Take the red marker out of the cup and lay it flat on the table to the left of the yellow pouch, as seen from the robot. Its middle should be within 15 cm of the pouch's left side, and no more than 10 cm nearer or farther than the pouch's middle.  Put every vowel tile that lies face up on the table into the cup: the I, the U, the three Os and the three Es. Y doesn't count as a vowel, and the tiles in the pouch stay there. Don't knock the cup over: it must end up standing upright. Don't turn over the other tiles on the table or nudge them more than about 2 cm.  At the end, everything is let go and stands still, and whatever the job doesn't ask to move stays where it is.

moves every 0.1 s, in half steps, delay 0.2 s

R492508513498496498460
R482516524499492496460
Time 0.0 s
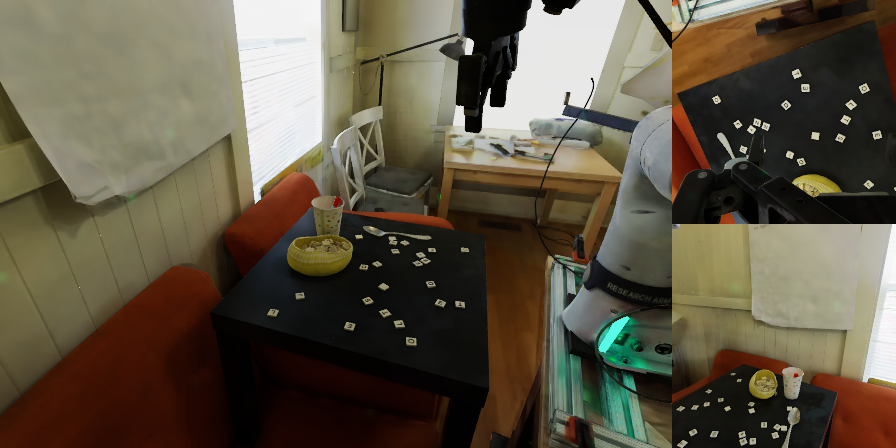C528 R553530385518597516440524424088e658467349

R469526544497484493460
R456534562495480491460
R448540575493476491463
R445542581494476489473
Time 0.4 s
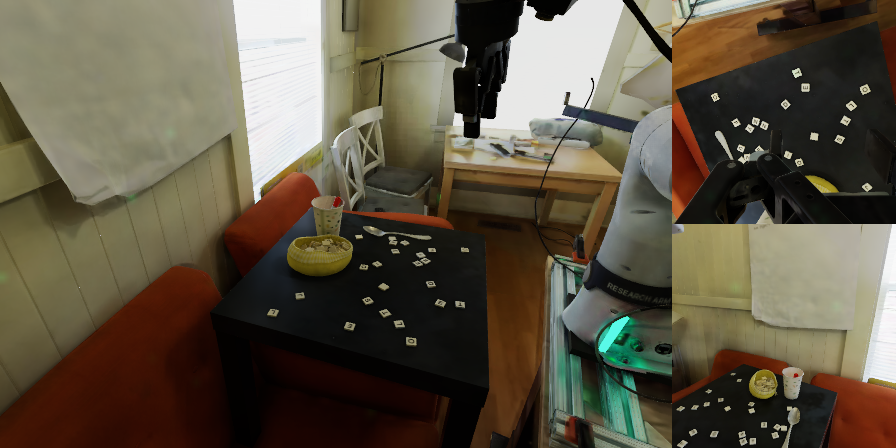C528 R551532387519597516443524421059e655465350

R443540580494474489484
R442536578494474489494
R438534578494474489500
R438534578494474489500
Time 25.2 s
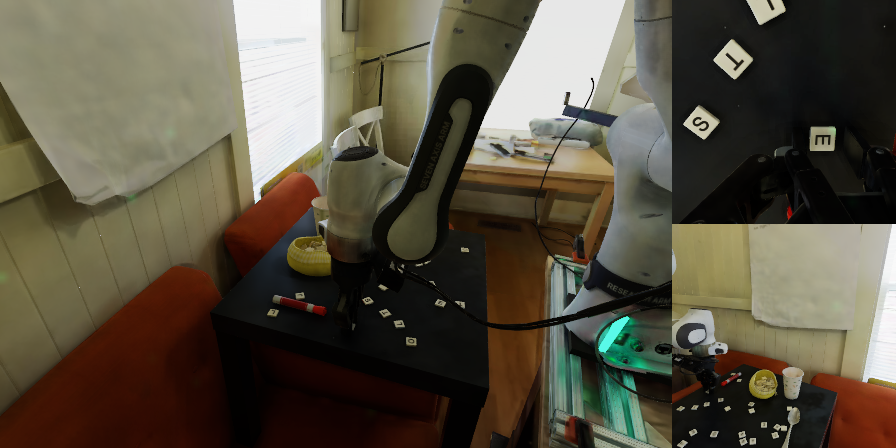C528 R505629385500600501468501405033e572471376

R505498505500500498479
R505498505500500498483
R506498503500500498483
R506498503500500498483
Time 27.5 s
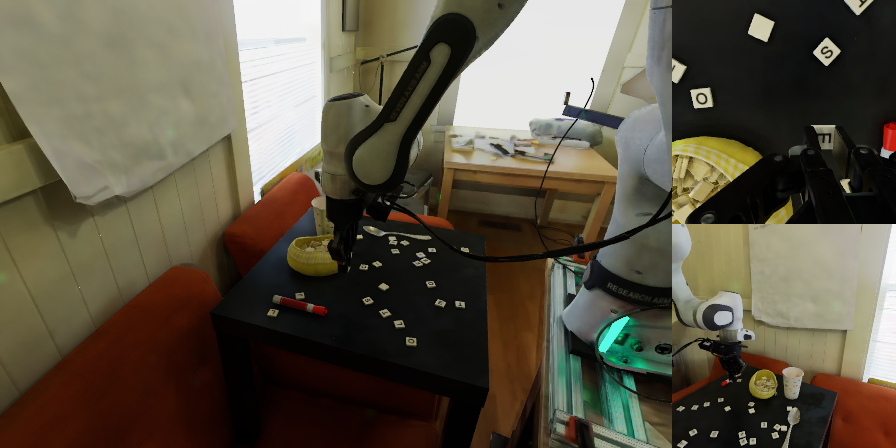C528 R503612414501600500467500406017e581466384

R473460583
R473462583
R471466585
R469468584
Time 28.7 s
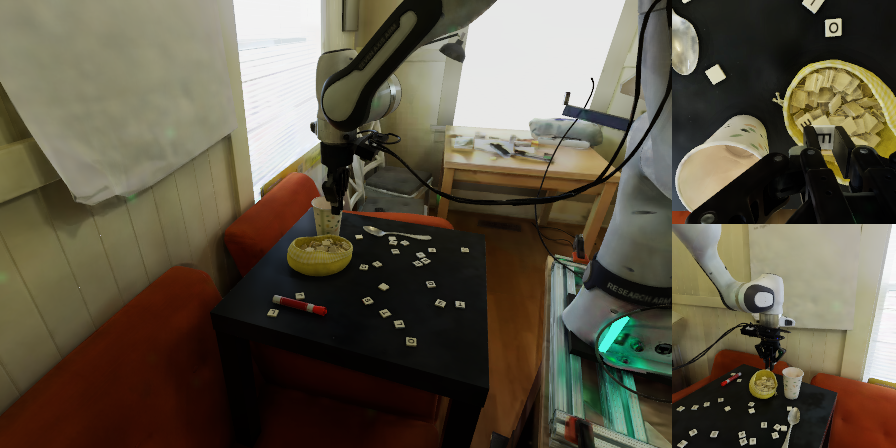C528 R498597452501600500468501405017e581468394

R465504559
R464508551
R466508550
R467508544
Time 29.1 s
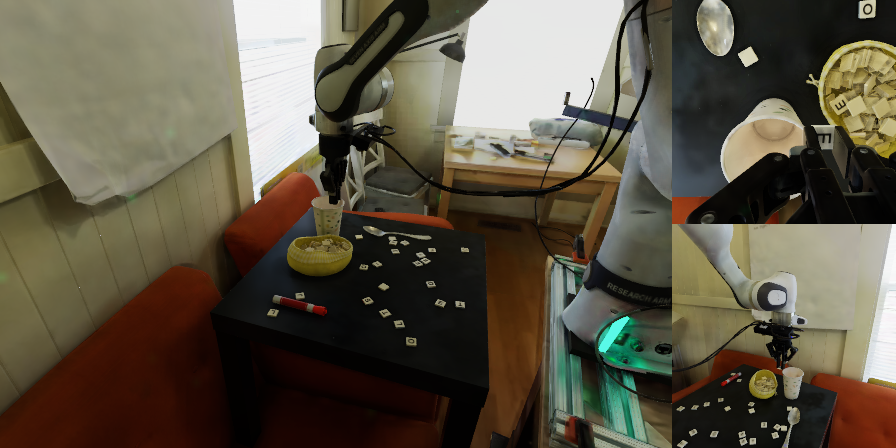C528 R497595461501600500468501405017e579471397

R470508540
R471510534
R473510528
R474510526
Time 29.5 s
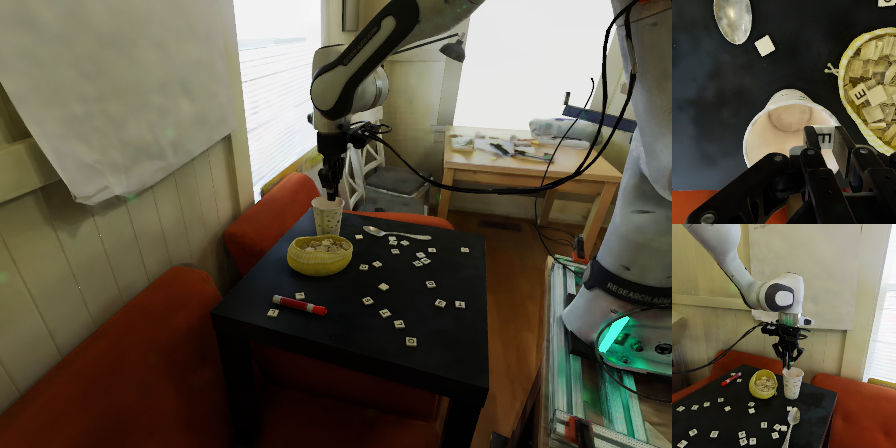C528 R496596468502600500468501405017e576474400

R474508524
R474508524
R474506522
R477506517
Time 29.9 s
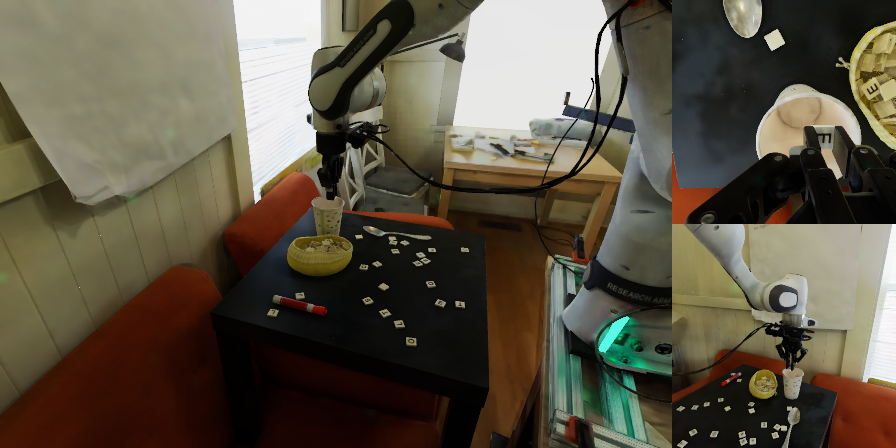C528 R495597471502600500468501405017e575475402

R478506513
R478506509
R479504507
R479504505
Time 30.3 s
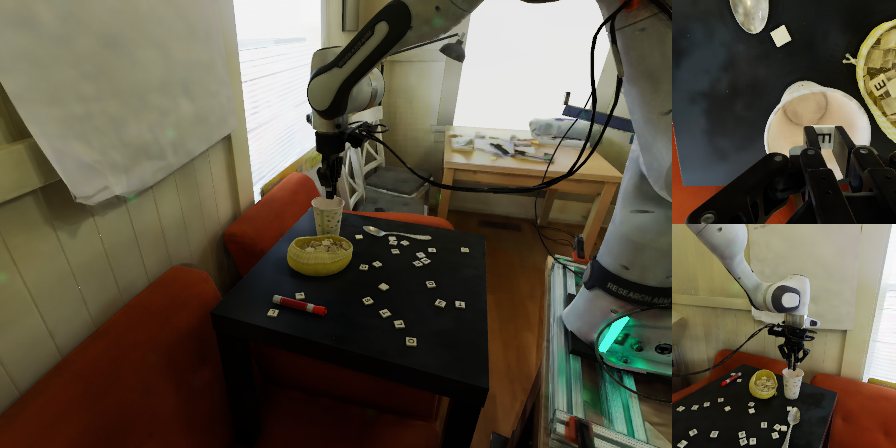C528 R495597473502600500468501405017e574476403

R479504505
R483504504
R488504502
R492502501
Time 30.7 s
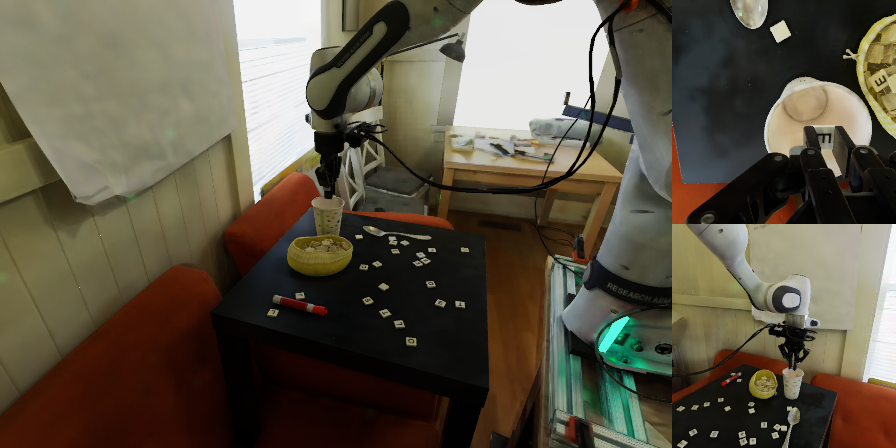C528 R493597473501600500468500405017e574477403

R494500499
hold
hold
hold
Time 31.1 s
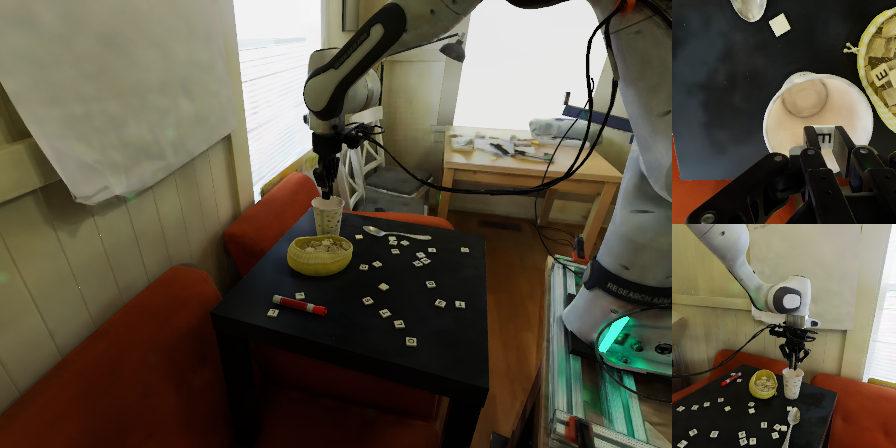C528 R492597474501600500468500405017e573478403

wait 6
R504522501
R506544503
R506566503
R506580503
R504570503
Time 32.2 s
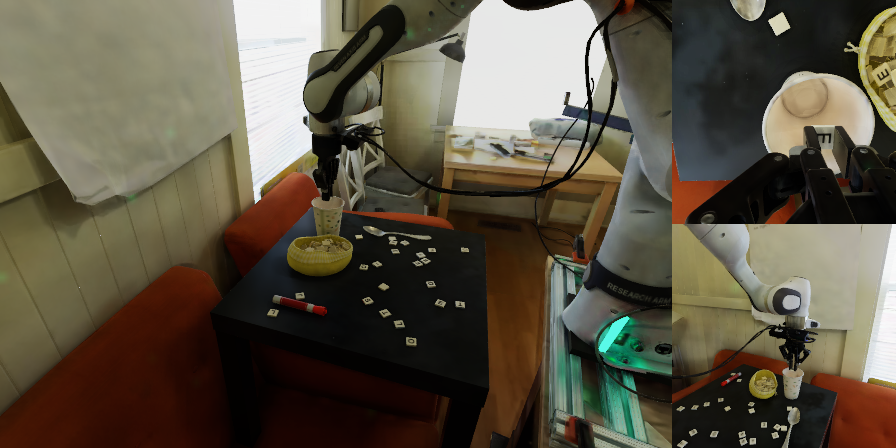C528 R492599474501600500467500405017e572479404

R502554500
R500532500
R498514500
R496504497499498504514
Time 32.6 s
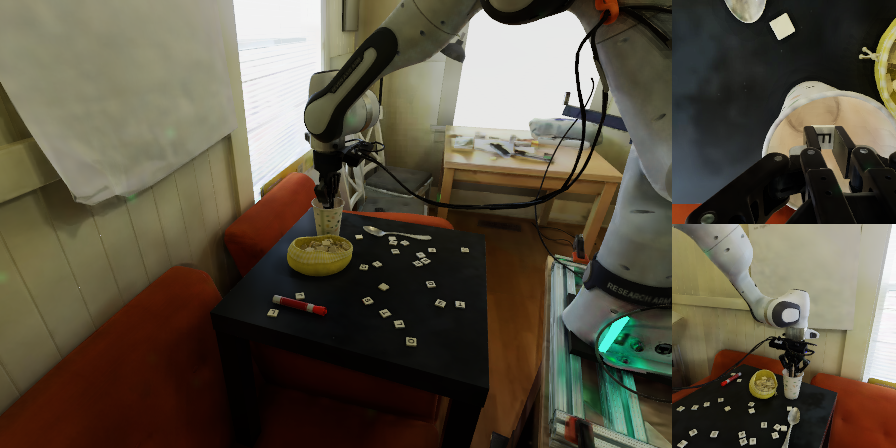C528 R493609474501600501467501406017e569482405

R496500497499498504509
R498500498500498502509
hold
R501478496
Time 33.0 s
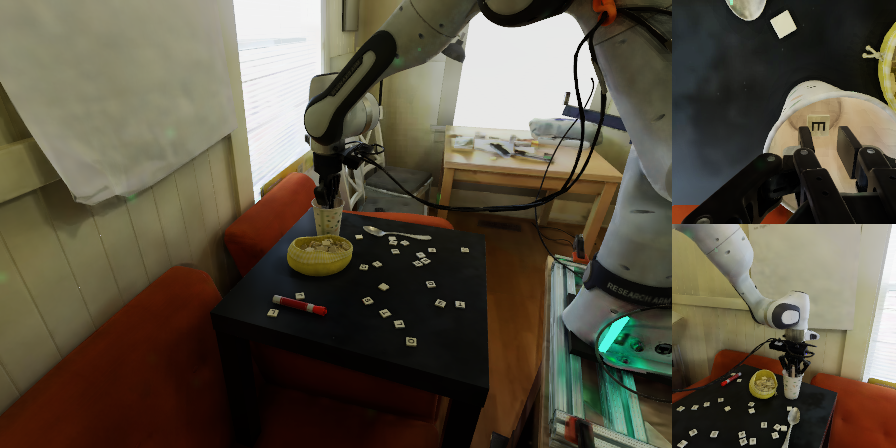C528 R493610474501600501467501406025e568483405

R501454496
R505424495
R510402489
R530408464496498497508
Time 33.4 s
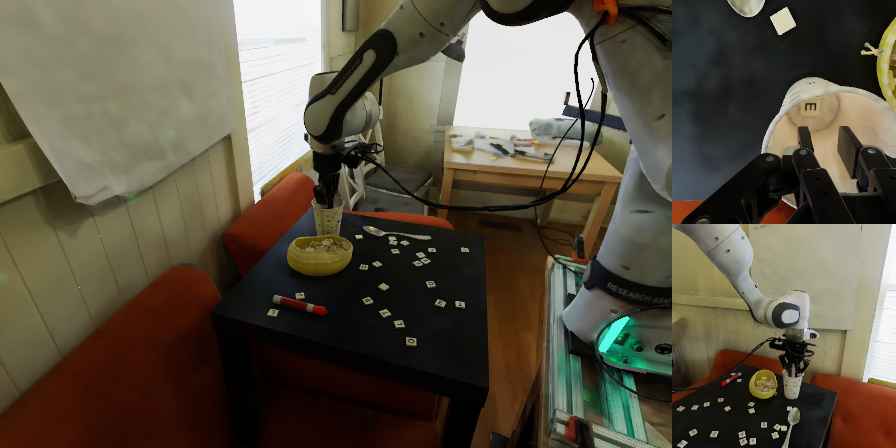C528 R492608474500600501468501405026e569482405

R547424442497496495508
R565458421497494493506
R575484406499494492500
R575504402499494494500
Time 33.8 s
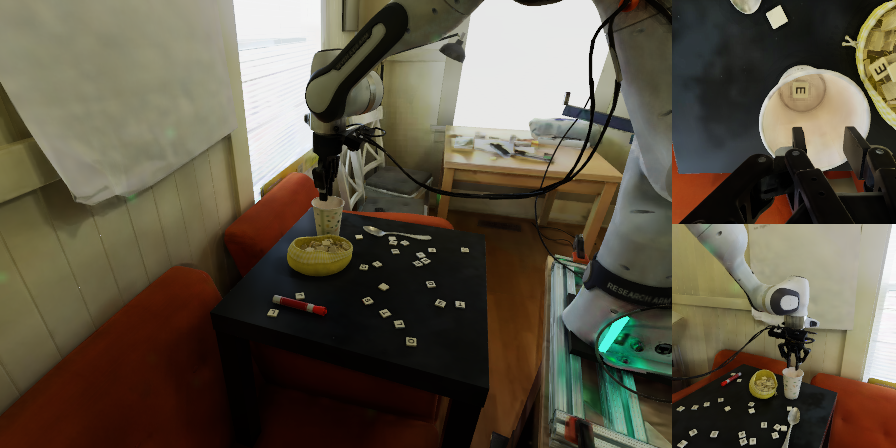C528 R492597472497600501468500405034e574476402

R573514406501494496500
R570518409
R570520411504496499500
R568520413
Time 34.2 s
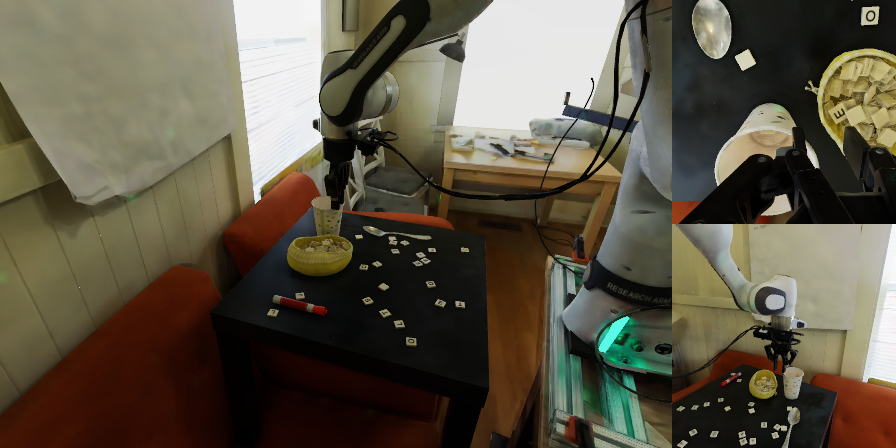C528 R500599459499600499472498404034e580470397

R565520415504498499500
R563528420504498499500
R558536426
R547552440
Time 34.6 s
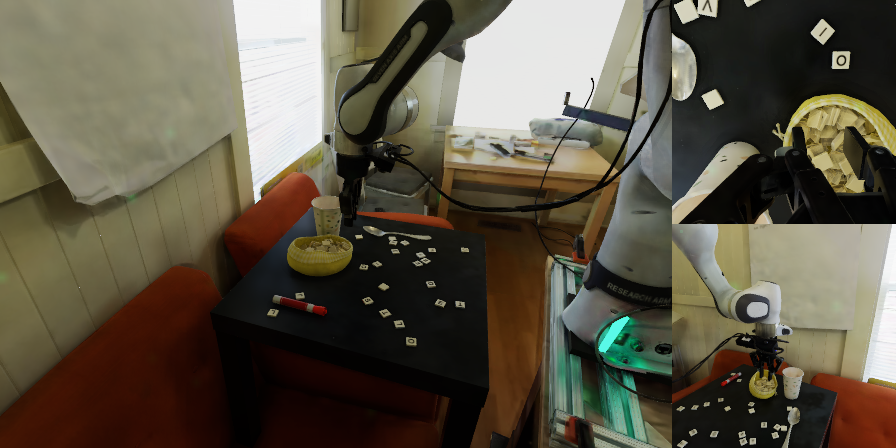C528 R508604447499600499475499403034e584466393

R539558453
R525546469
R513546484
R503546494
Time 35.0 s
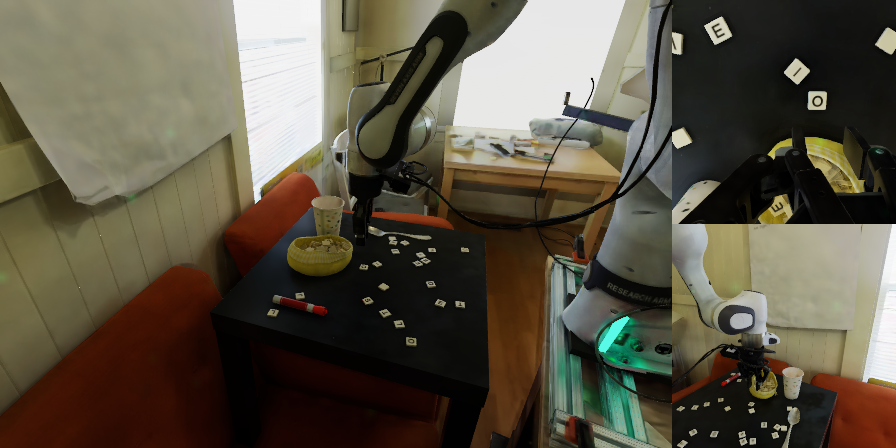C528 R514612438499600500477500403034e584465391

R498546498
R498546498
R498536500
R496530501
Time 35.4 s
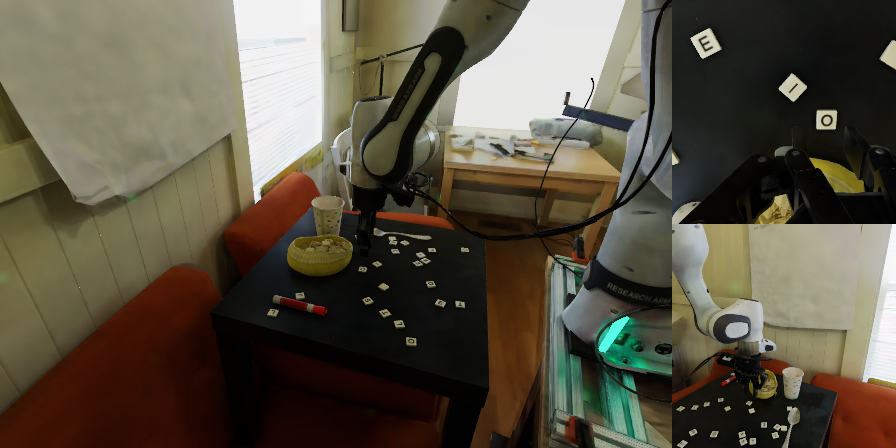C528 R516618436500600500477500403034e581467392

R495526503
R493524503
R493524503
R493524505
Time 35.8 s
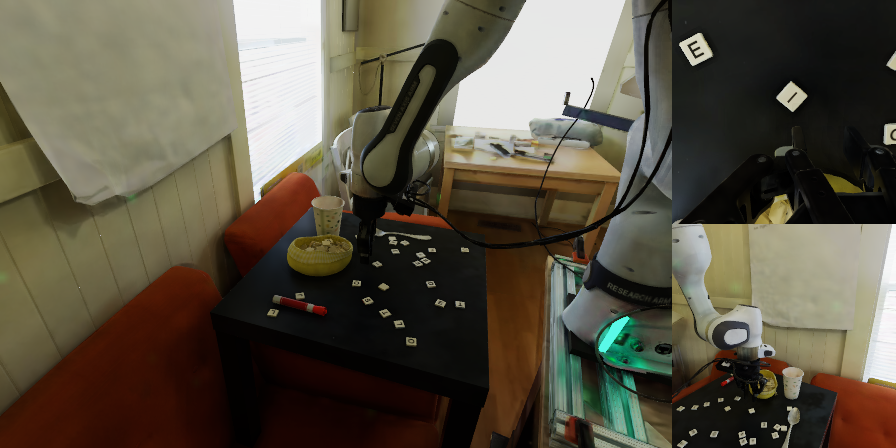C528 R517622436500600501476501403034e579469393

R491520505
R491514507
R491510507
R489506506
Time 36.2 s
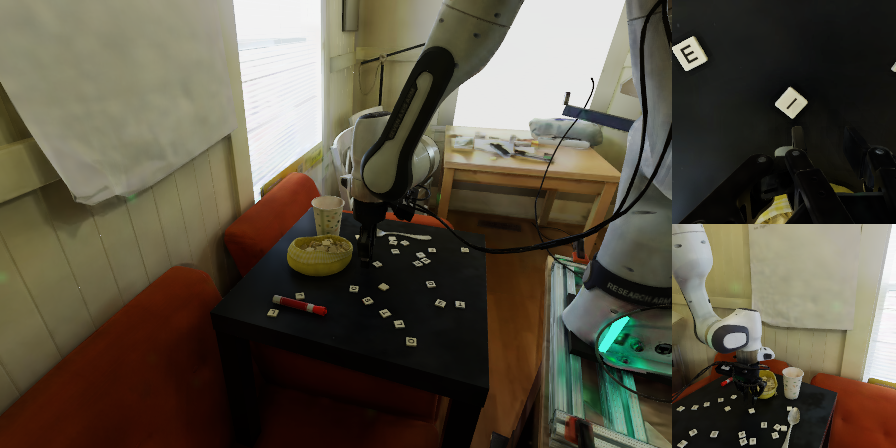C528 R517625436500600501476501403034e577470394

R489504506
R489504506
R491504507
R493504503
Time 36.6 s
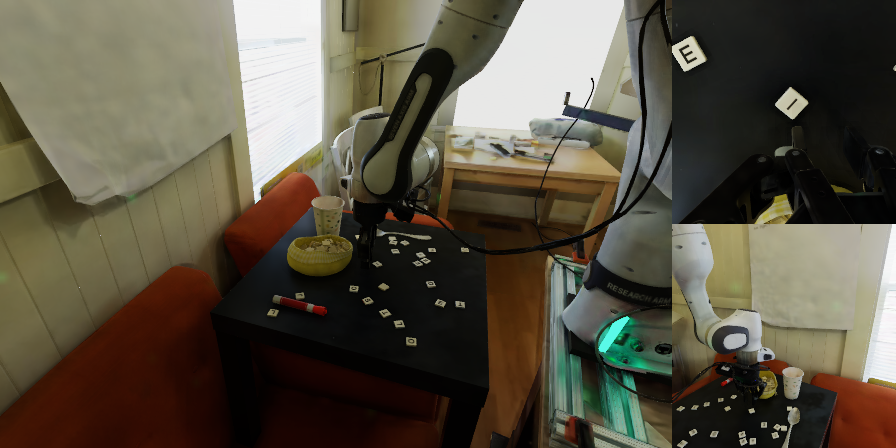C528 R517625436500600501476501403034e577471394

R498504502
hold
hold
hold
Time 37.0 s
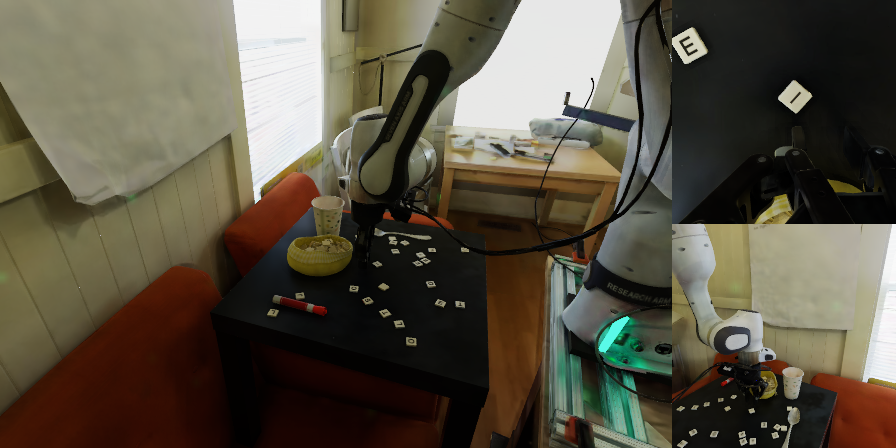C528 R516626437500600501475501403034e576472395

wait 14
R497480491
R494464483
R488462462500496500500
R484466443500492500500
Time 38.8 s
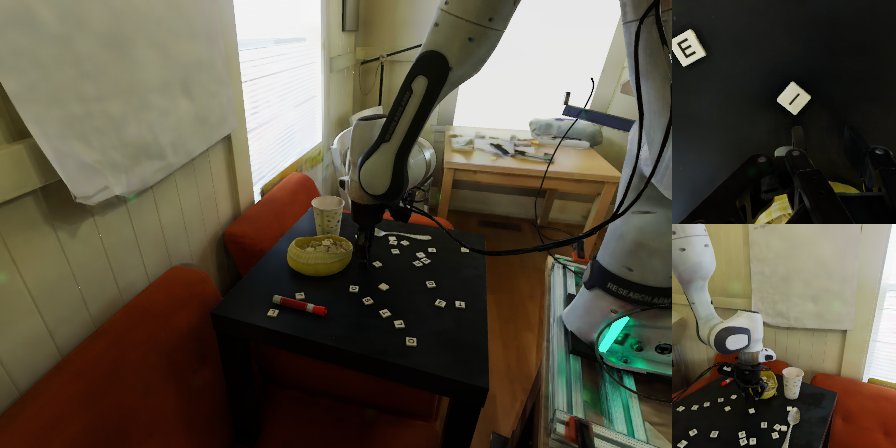C528 R516626436500600500475500403034e576471395

R484484429500490498500
R489500426502490498500
R496506445502492498500
R499512455502492498500
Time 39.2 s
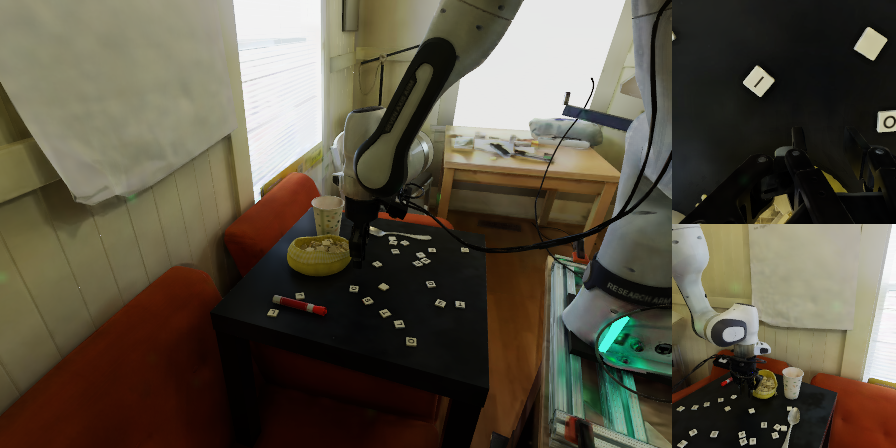C528 R511622429500600499477499403034e578469391

R499512467504492501500
R500514472504494501500
R498516475504494501500
R499514482506496503500
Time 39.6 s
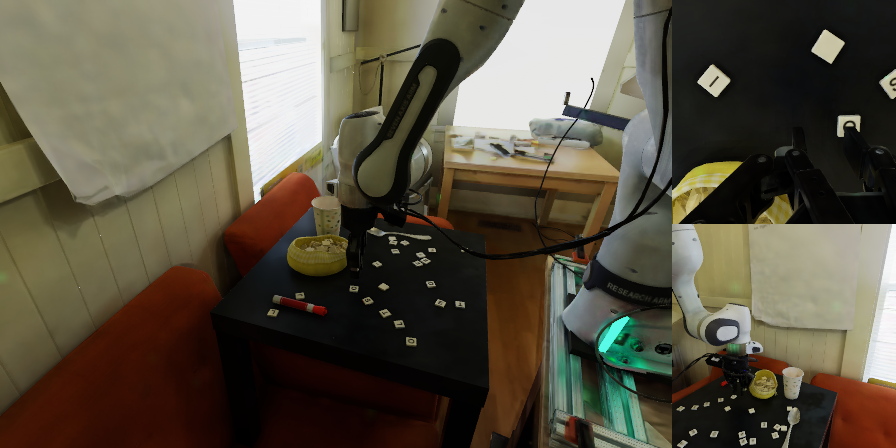C528 R510622421501600498480498402034e577469389

R498516486506496503500
R498518490506496503500
R496518489506496503500
R494520489506496503500
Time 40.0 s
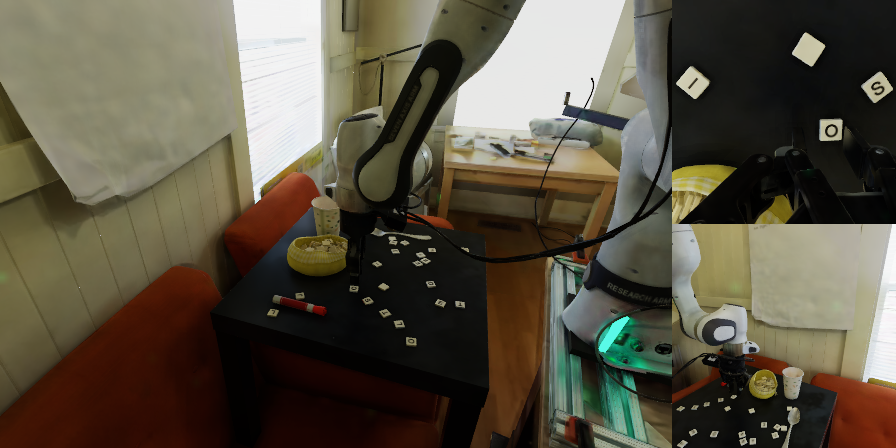C528 R510623417501600498481498402034e577469388

R494522489506496503500
R495520493506496503500
R496518499506496503500
R495516503507496505500
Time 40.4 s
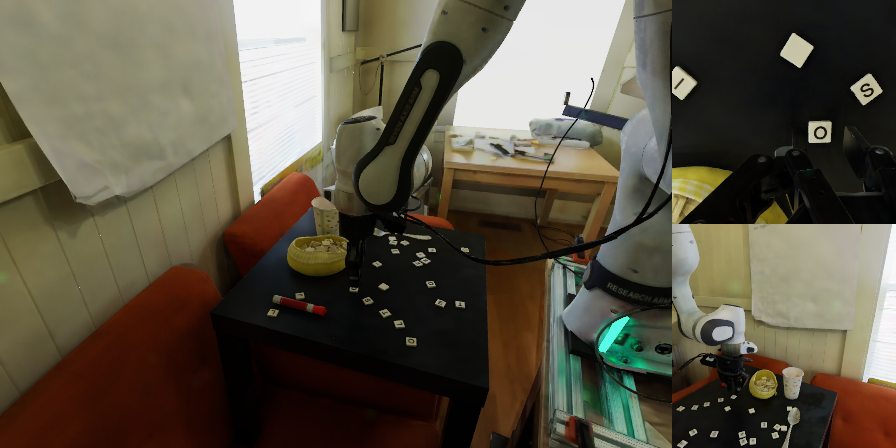C528 R509624415502600497482498402034e576469387

R495516505507498505500
R497516506506498503500
R497516504506498503500
R499514504506498503500
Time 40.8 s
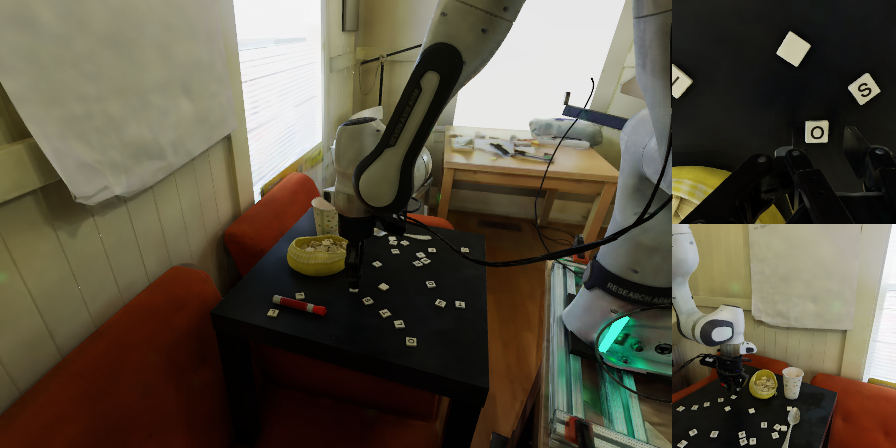C528 R509624415501600498483498402034e576470387

R499508504
R501504504
R501498506
R501496506
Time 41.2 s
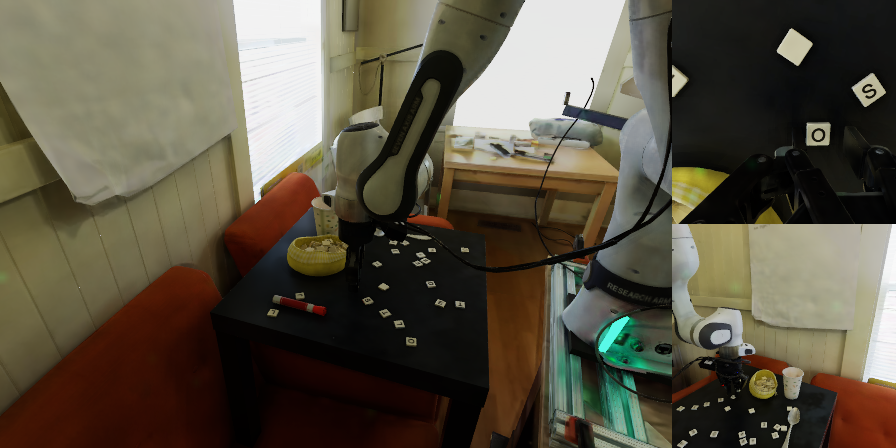C528 R509626414500600500484500401034e574471387

R501496504
hold
hold
hold
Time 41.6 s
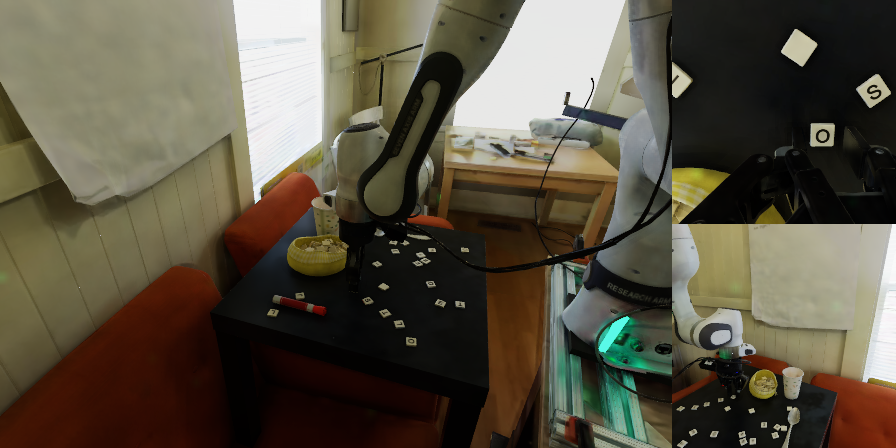C528 R509626415500600501483501401034e574471387

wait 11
R502510498
R502518498
R500520498
R498520500
R496518499
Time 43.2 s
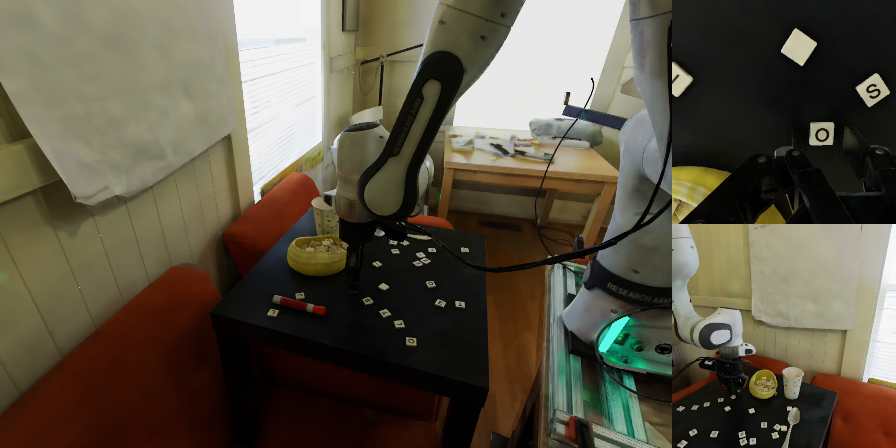C528 R509626415500600501484501401034e574471387

R496518499
R496516499
R496516499
R494516501
R492512501
R492506501
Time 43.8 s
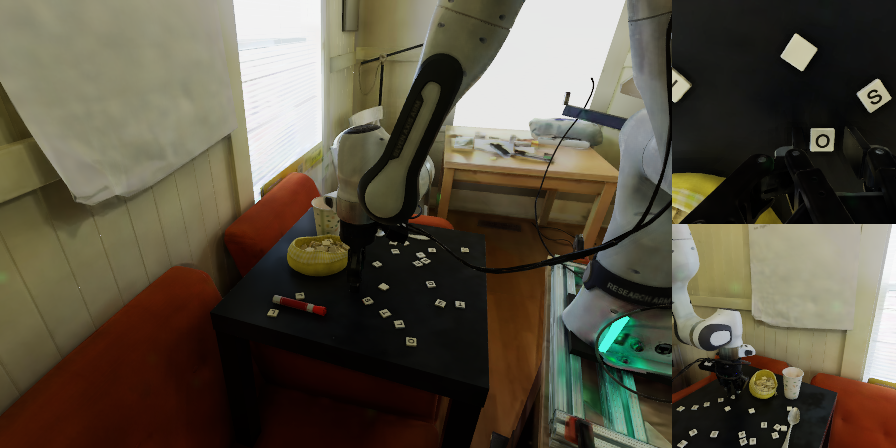C528 R510627415500600501484501401034e574471387

R490502499
R492498499498500500466
R494498499498500500466
R498498500498500500469
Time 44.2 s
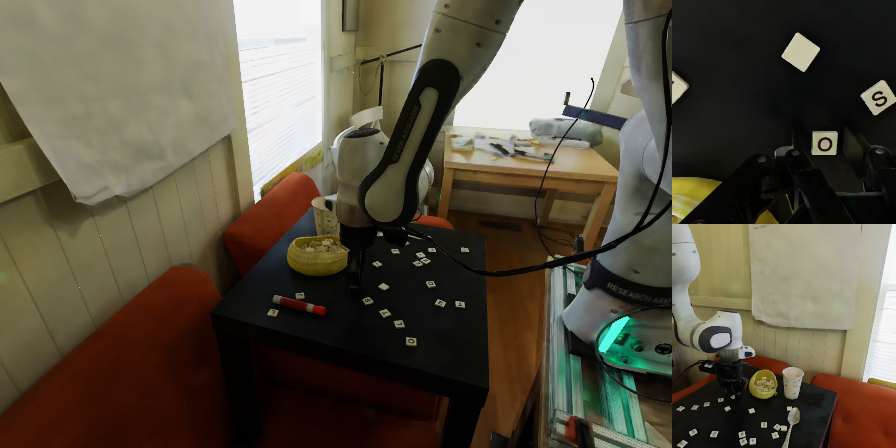C528 R509629415500600501484501401033e573472387

R502500500498500500479
R504500501498500500483
R504500501498500500483
R504500501498500498483
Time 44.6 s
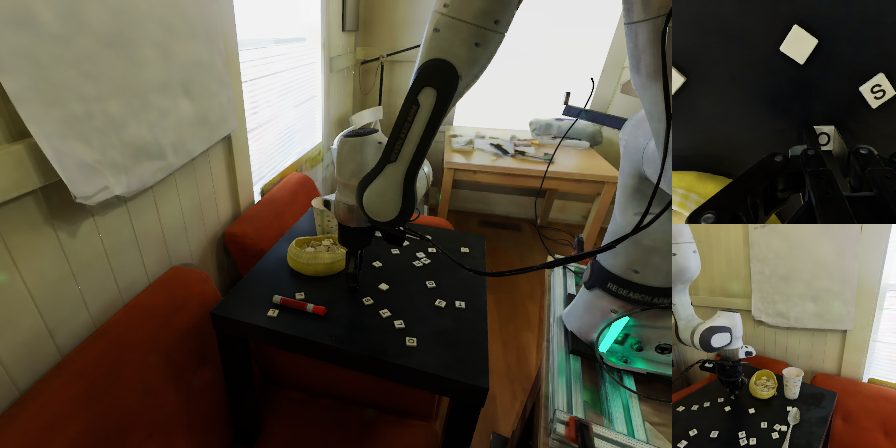C528 R508628415500600501483501401017e572472388

hold
hold
hold
hold
R502476498
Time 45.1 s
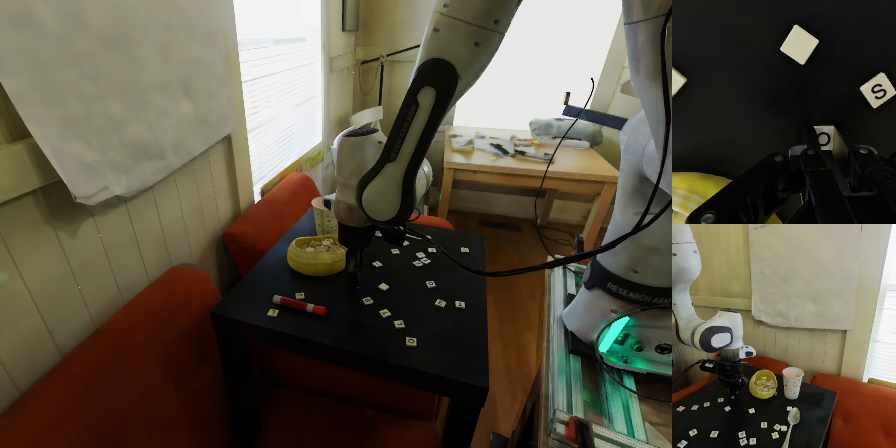C528 R508628415500600500483500401017e573472388

R502454498
R502426500
R502402502
R502390514
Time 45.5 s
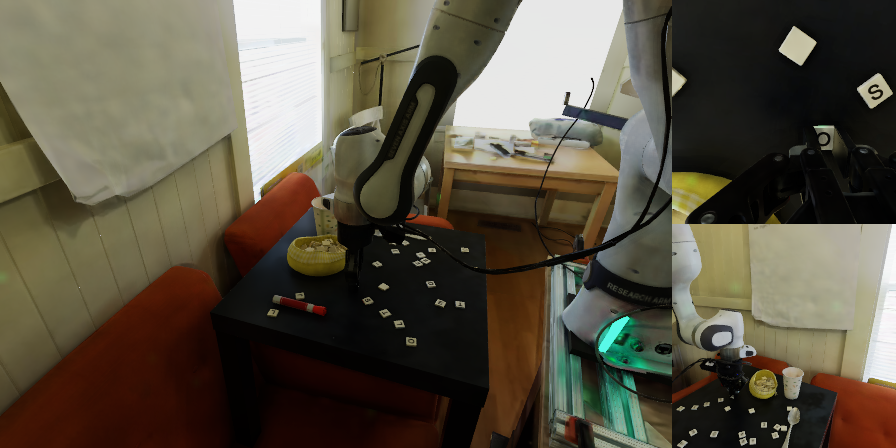C528 R508627415501600499483499401017e574471388

R503386523
R500398538
R496410552
R492428568504500501490
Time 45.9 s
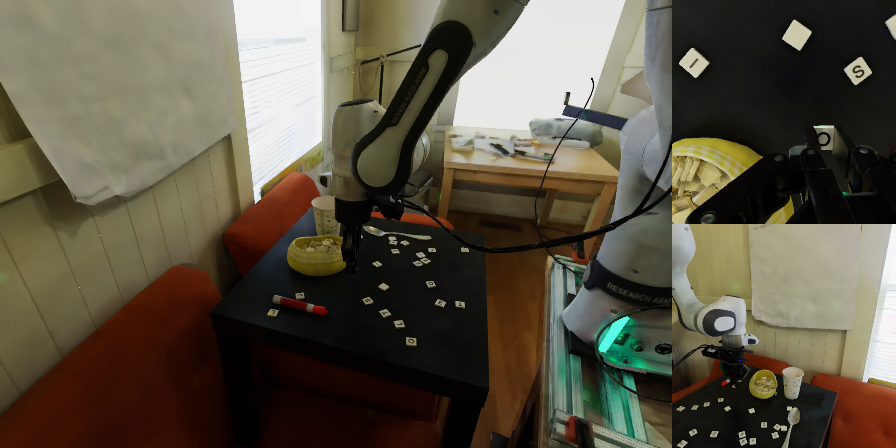C528 R507614417501600498483498401017e581466386

R488444581504502501490
R485458589
R482466592504504499490
R478472592
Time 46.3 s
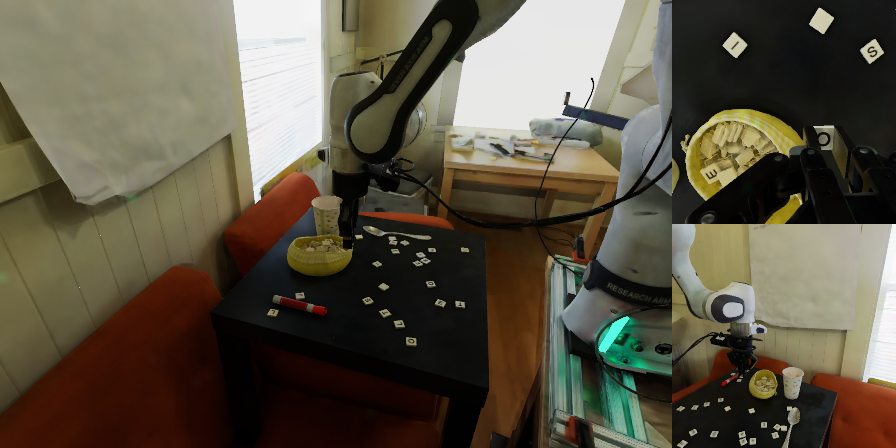C528 R505605424500600498482498402017e586463386

R474478593
R472482593504502499490
R472484595504504499490
R470486595
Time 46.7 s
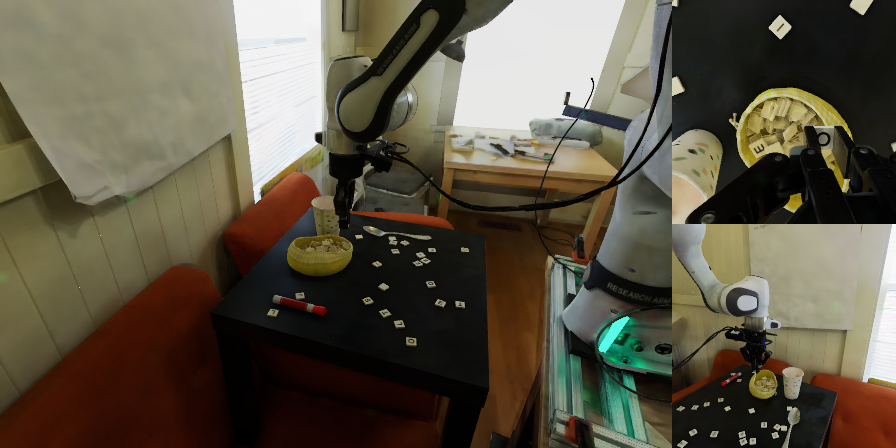C528 R503599438499600499480499402017e585464390

R470486595502504498490
R467490596
R468494594502504498490
R473498571
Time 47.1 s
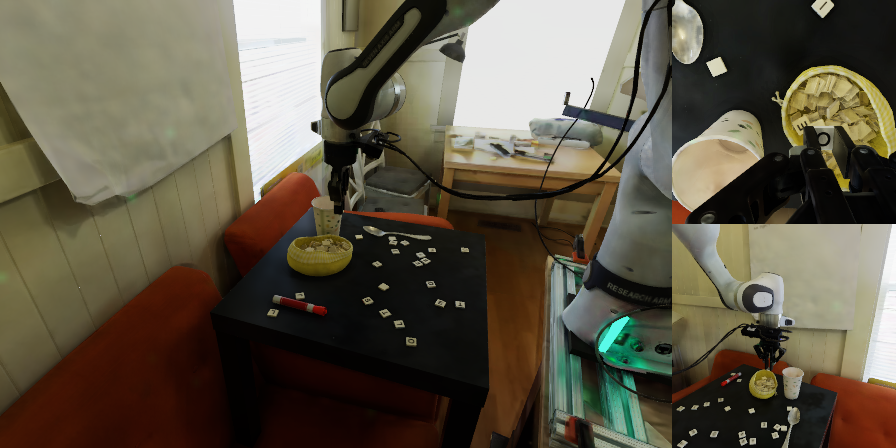C528 R500597450500600500479499402017e583467393

R474504563502504498490
R476506555
R476504553
R481504548
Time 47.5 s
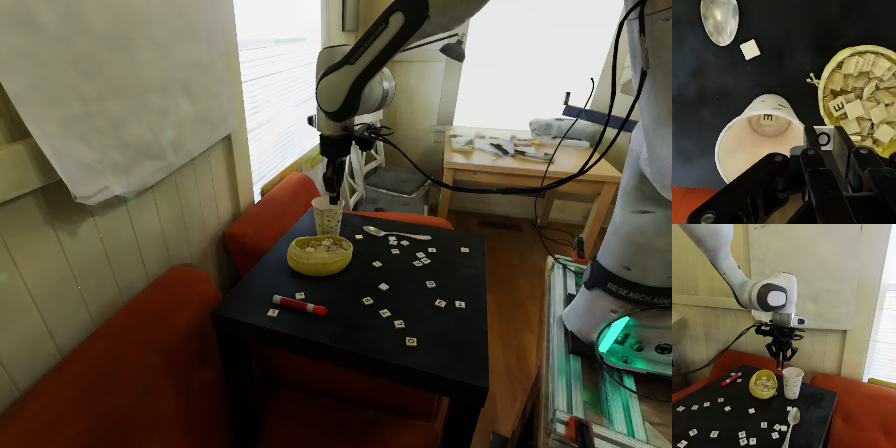C528 R497596462500600500477500403017e578471398

R484504542502502500490
R486504536
R487504532
R488502528
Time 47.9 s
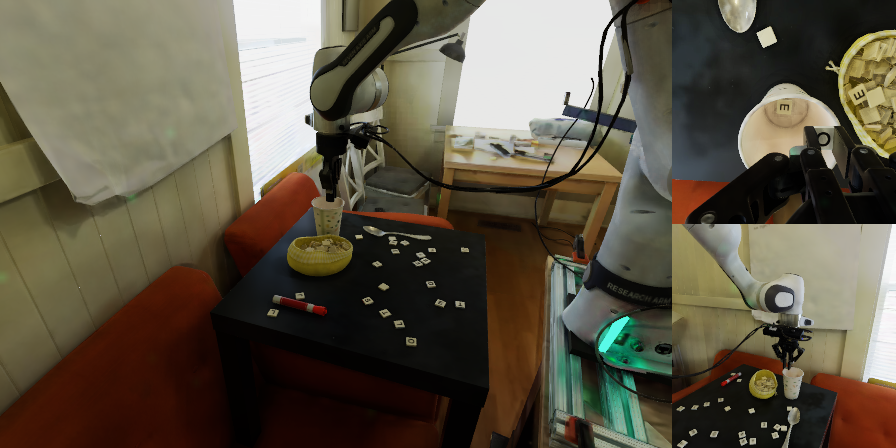C528 R495596467500600500476499403017e576474400

R488502528502502498490
R490502527
R490502525
R493502521
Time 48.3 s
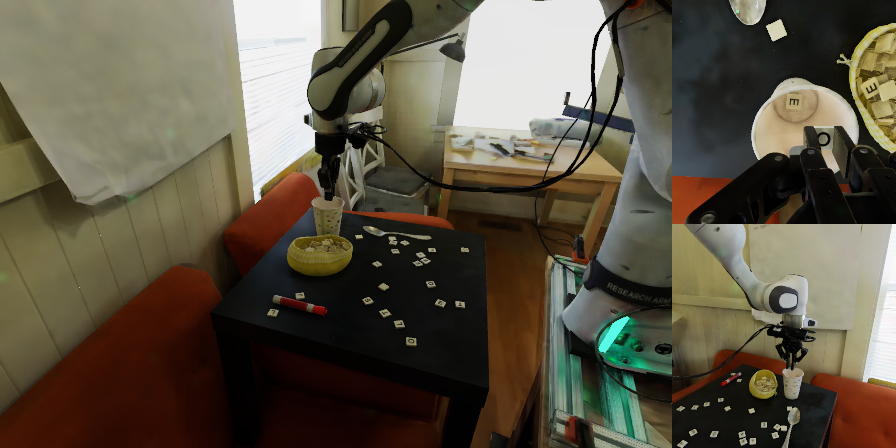C528 R493597471500600499476499403017e574476402

R494502515
R496500512
R497498510
R497498508
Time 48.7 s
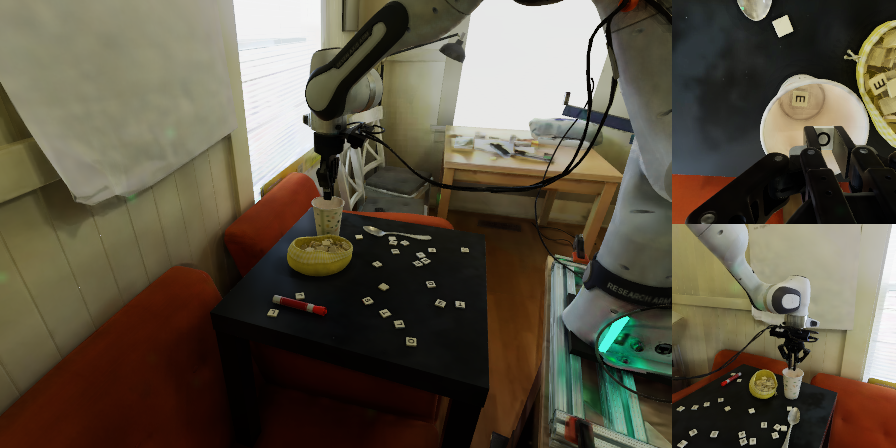C528 R493597473500600499476499403017e573477403

R497498506
hold
hold
hold
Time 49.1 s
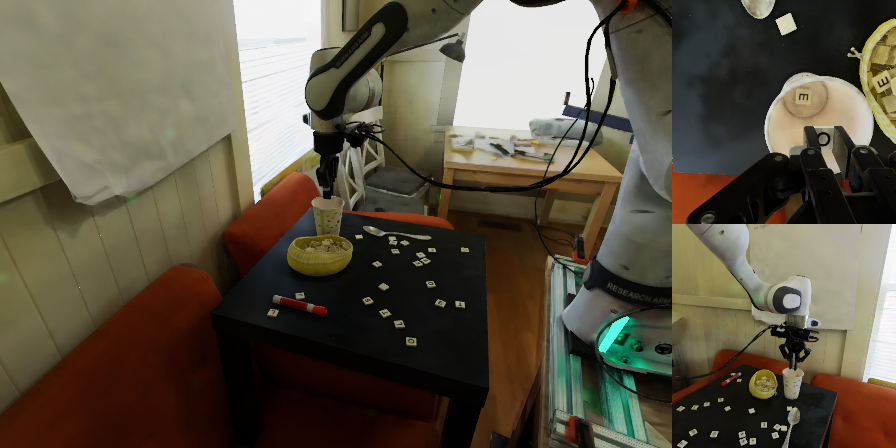C528 R493597474500600500475500403017e573477403

hold
hold
hold
hold
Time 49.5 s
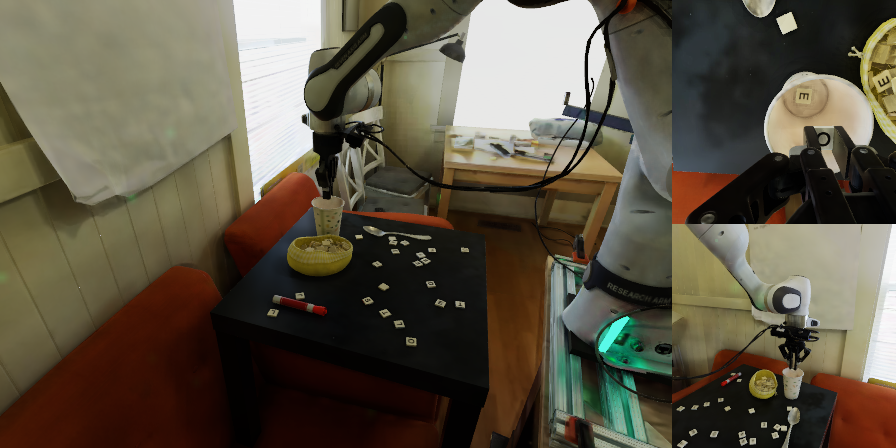C528 R492597474500600500476500403017e573478403

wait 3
R500522500
R500544500
R500564500
R498576502
R493566505
R491552505
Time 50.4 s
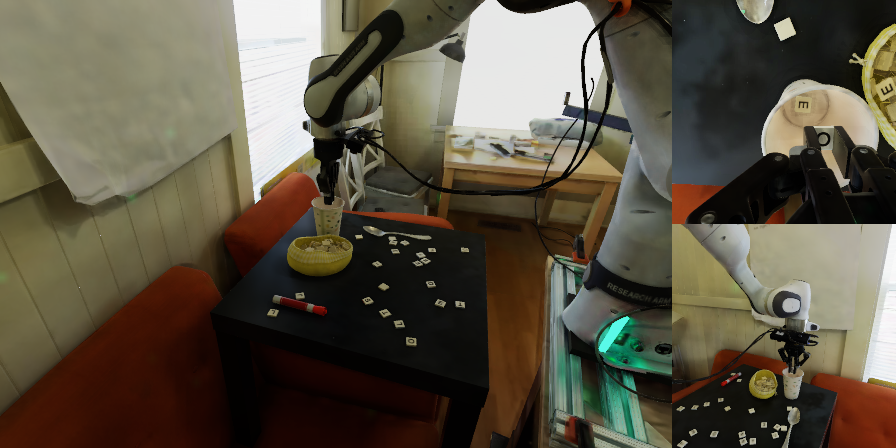C528 R493602473502600499475500403017e571479404

R487530504503500507490
R485512504503500507490
R485502504503500507514
R486498502501498506509
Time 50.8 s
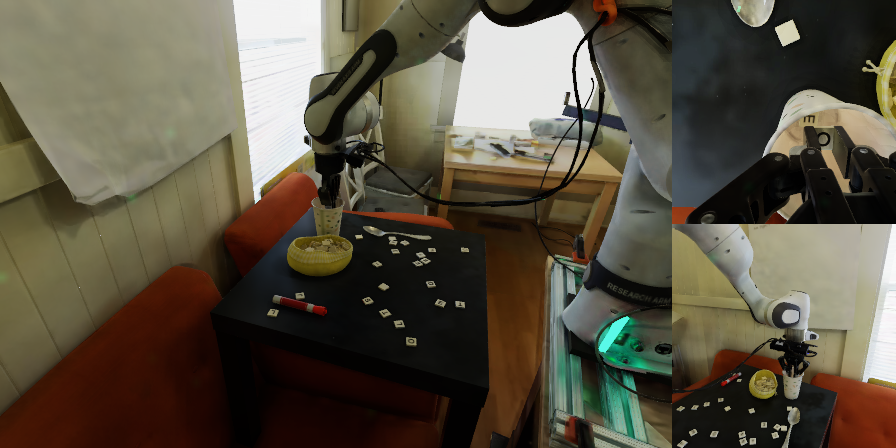C528 R494610473503600499474500403017e568483405

R488500502501498506509
R488500500501498506500
R492478501
R496456501
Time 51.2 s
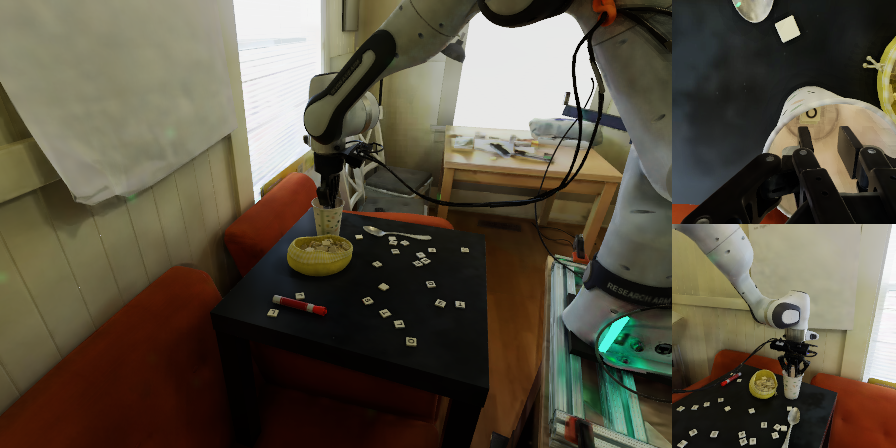C528 R493610474502600500474500403026e568483405

R502430498
R509408493
R530410472498508498508
R551420455497518495508
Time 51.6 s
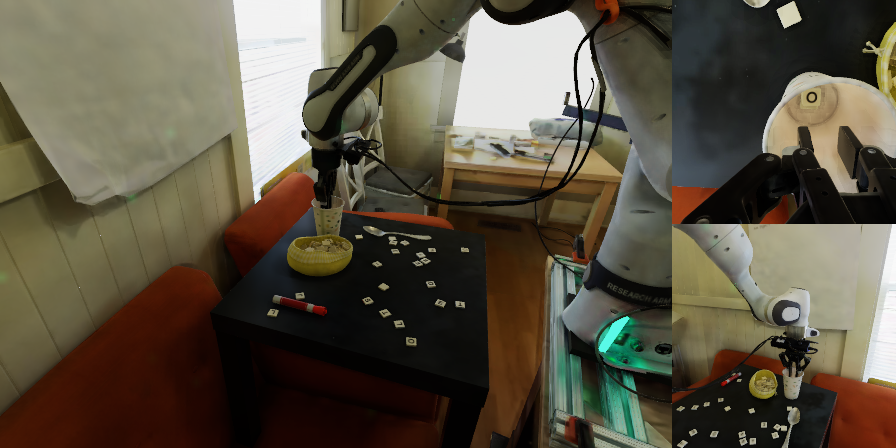C528 R491606475499600501474501403026e569481405

R574454438497528493506
R590484425499534494500
R595510419499538494500
R593524421501540494500
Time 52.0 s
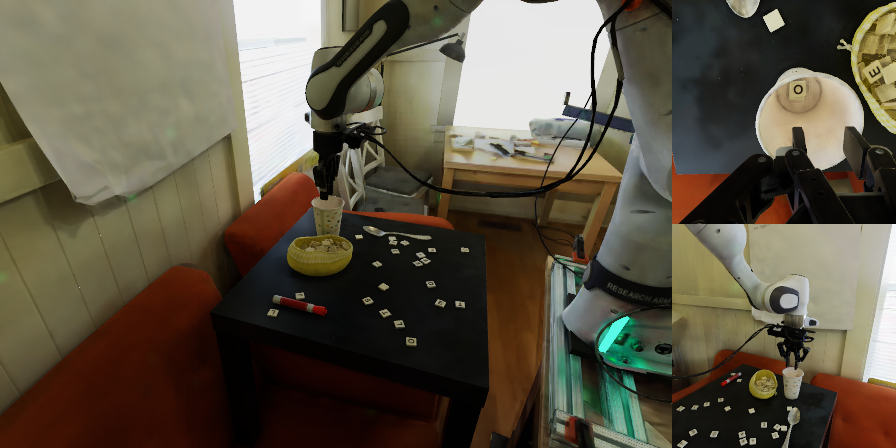C528 R493596471498600500466499406034e574476402

R588534424503540496500
R586536428505540497500
R581538431504540499500
R579538431502542498500
